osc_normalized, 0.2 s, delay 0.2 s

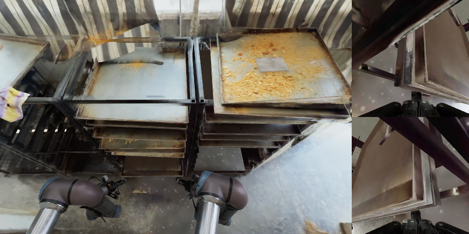R 578 -131 292, 50 64 -58, 0 -67 -74, 1. L 577 241 291, 50 -64 -58, 0 -67 74, 1. Camera 266 -125 1674, 53 0 -85, 0 -100 -1

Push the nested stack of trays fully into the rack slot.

[0.051, 0.003, -0.003, 0.000, 0.000, 0.000, 1.00, 0.051, -0.001, 0.003, 0.000, 0.000, 0.000, 0.99]
